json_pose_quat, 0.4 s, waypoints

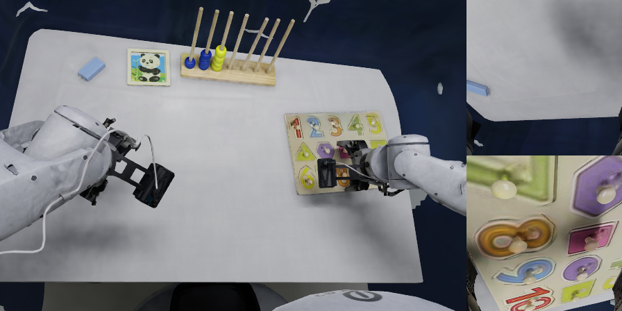R 422 -295 22, 29 2 -96, 96 5 29, 118. L 376 272 150, 22 -13 -97, -83 49 -26, 120. Camera 147 196 850, 34 -22 -92, -7 -98 21
{"right": {"position": [0.422, -0.295, 0.022], "rotation": [0.100, 0.681, 0.718, 0.107], "gripper": 0.118}, "left": {"position": [0.376, 0.272, 0.150], "rotation": [0.065, -0.493, 0.860, -0.112], "gripper": 0.120}}

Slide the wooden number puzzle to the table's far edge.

{"right": {"position": [0.479, -0.293, 0.022], "rotation": [0.105, 0.700, 0.699, 0.104], "gripper": 0.117}}
